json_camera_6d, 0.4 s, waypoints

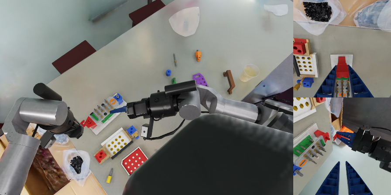R -120 51 708, -93 18 34, -33 5 -94, 13. L -276 120 782, 3 33 94, -73 -64 25, 24. Camera 886, 0 -36 -93
{"right": {"position": [-0.120, 0.051, 0.708], "rotation": [0.181, 0.983, -0.017, -0.334, 0.045, -0.941], "gripper": 0.013}, "left": {"position": [-0.276, 0.120, 0.782], "rotation": [-0.683, 0.695, -0.224, -0.729, -0.638, 0.247], "gripper": 0.024}}

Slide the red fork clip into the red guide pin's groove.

{"right": {"position": [-0.120, 0.051, 0.708], "rotation": [0.181, 0.983, -0.018, -0.336, 0.045, -0.941], "gripper": 0.011}, "left": {"position": [-0.277, 0.131, 0.809], "rotation": [-0.703, 0.669, -0.242, -0.712, -0.655, 0.255], "gripper": 0.011}}
